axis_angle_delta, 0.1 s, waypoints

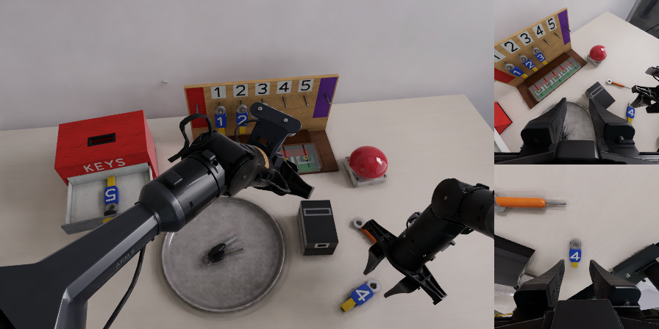R 204 -251 59, -15 31 -94, -90 -44 -1, 44. L 367 -71 215, 47 -43 -77, -66 -75 1, 40. Camera 14 24 698, 61 -7 -79, -12 -99 0

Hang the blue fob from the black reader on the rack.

right position: -0.2 0.9 -1.6; rotation: -0.54 -0.56 0.63 0.4; gripper: 4.4
left position: 0.0 0.0 0.0; rotation: 0.22 0.55 -0.81 0.7; gripper: 4.1
